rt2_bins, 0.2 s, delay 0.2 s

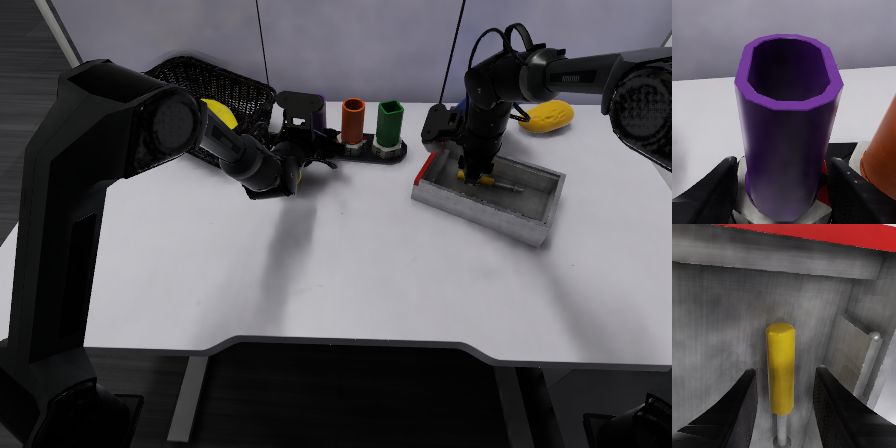R 446 -204 46, 26 -15 -96, 91 -30 29, 31. L 536 91 47, 91 -14 -38, -15 -99 -1, 50. Camera -93 16 536, 63 4 -77, 5 -100 -1

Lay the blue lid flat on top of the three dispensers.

0 128 128 128 128 128 128 172 128 128 128 129 128 127 127
